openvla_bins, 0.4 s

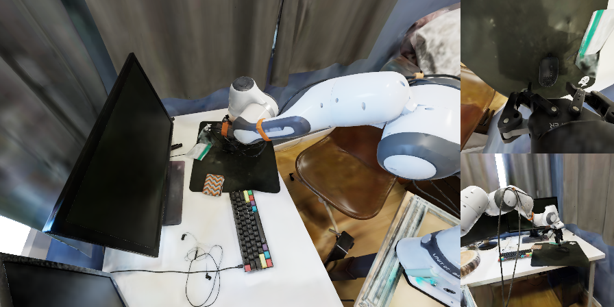R 30 -85 898, -3 40 92, -91 -39 14, 83. Camera 746, 0 -61 -79

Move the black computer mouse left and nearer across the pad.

128 128 128 128 128 128 254
